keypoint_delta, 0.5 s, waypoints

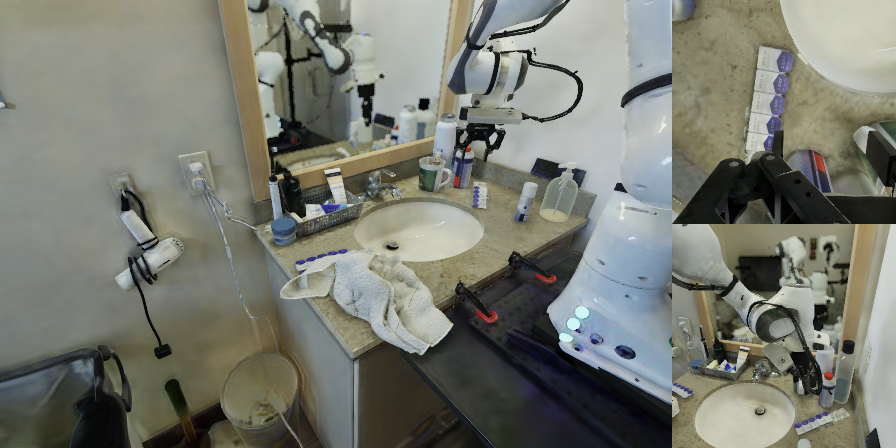R 430 374 996, 2 100 8, -98 0 21, 63. Camera 523, -1 52 85, 100 3 0

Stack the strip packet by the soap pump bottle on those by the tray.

R539541499491500470506502491
